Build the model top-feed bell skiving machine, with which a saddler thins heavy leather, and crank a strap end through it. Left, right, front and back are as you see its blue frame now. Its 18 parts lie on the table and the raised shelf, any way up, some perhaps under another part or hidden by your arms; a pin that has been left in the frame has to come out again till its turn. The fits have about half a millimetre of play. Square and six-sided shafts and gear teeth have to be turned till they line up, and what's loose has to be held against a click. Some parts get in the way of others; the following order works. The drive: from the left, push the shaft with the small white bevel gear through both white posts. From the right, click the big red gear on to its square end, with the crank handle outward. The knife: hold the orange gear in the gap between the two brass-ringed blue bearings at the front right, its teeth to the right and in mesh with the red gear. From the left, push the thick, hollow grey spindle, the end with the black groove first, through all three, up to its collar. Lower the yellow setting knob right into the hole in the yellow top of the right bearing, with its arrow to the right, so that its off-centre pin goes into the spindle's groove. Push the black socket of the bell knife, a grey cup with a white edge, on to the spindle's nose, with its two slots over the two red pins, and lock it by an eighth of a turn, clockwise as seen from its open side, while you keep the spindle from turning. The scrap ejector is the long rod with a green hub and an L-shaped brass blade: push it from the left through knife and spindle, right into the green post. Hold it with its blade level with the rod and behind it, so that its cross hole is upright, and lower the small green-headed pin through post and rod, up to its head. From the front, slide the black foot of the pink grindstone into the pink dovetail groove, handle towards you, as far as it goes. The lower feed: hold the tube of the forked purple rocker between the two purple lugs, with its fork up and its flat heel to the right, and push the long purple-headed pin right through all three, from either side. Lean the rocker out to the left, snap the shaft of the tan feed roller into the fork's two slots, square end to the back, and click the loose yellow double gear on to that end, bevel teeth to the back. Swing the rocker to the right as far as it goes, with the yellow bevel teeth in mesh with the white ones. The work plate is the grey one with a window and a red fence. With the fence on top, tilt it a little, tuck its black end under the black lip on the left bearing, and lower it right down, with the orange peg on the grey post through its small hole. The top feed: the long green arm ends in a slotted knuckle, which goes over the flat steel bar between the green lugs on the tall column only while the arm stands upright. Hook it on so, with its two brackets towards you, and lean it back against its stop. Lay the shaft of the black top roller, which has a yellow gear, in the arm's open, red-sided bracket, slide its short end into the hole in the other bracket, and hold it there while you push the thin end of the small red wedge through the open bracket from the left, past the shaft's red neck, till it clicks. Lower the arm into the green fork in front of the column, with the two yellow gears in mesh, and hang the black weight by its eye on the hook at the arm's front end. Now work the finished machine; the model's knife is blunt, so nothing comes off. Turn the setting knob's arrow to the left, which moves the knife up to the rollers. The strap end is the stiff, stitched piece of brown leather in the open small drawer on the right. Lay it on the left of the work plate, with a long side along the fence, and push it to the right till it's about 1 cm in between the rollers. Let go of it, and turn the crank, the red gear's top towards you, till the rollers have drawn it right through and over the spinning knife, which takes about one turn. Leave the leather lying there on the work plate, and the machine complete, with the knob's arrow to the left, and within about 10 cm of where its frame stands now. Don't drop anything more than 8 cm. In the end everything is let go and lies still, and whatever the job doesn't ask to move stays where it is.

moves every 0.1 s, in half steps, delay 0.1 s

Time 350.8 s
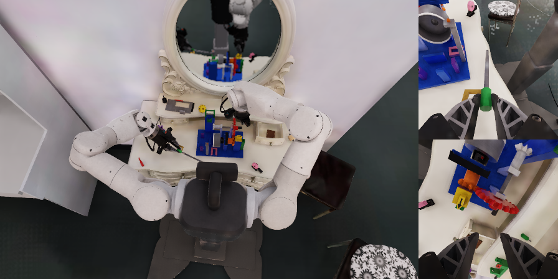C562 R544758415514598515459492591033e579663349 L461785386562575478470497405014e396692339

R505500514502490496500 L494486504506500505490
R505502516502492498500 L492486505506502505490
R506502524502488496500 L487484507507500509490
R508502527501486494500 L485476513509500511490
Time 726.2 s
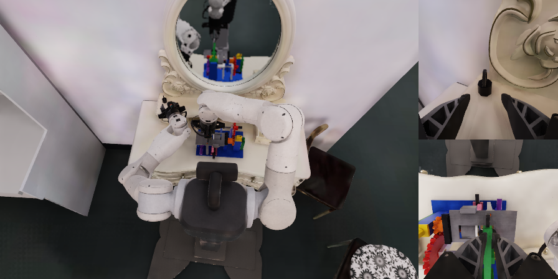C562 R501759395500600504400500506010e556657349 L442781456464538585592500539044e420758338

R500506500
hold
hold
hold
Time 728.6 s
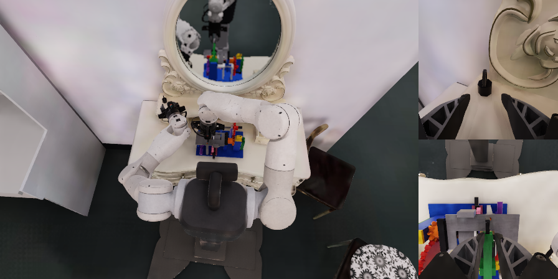C562 R501763395499600500400499506025e555659351 L442781456464538585592500539044e420758338

hold
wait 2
R500472500
R500444500
R498428504
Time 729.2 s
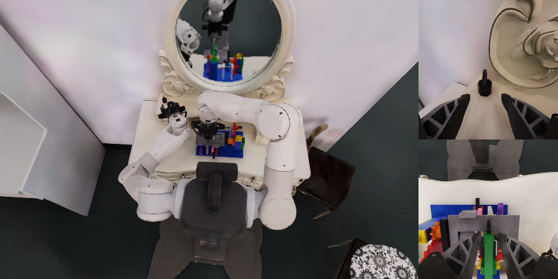C562 R501758394500600499400500506026e555658350 L442781456464538585592500539044e420758338

R498428502
R498456502
R498482504
hold
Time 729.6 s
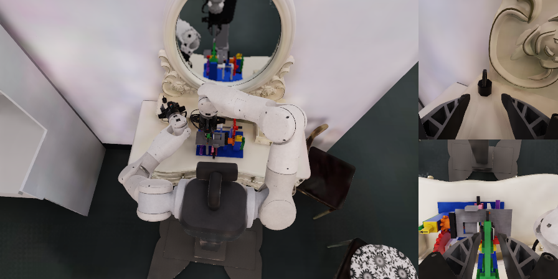C562 R501749394499600500400499506026e556655346 L442781456464538585592500539044e420758338

hold
L491508517500504500500
L482514530500508498500
L474514530498508500500
L481508518
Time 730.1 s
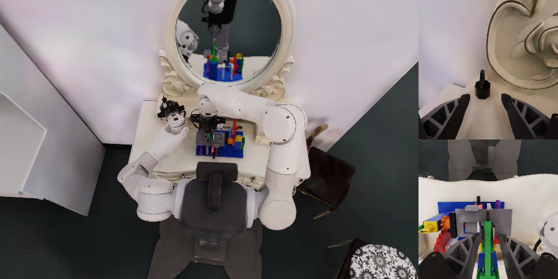C562 R501749394499600500400499506026e557655346 L440783460469538587594499534044e419757339

L487506515500502500500
L489508517
L489506517
L495504510
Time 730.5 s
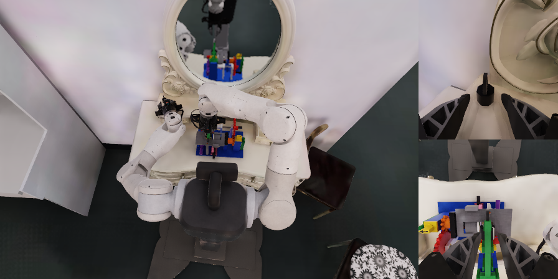C562 R501749395499600500400499506026e557655346 L438784462470539587594499533044e419756340

L497502508
L495502510
L495502512
L495502510
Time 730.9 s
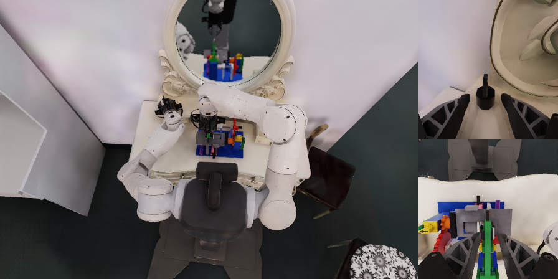C562 R501749395499600500400499506026e557655346 L437785464470539587594499533044e420756341

L497504510
L497502508
L499500506
L498498502
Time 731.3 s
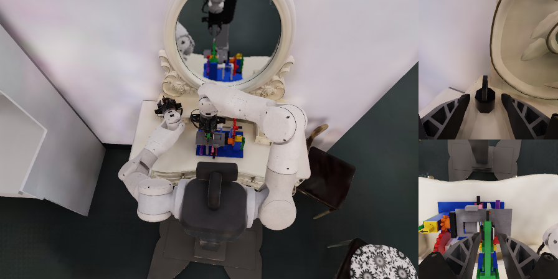C562 R501749395499600500400499506026e557655346 L437786466469539587594499533044e420756341

L500498502500502500460
L498500502500502500460
L498500500500500500470
L498500500500500500475
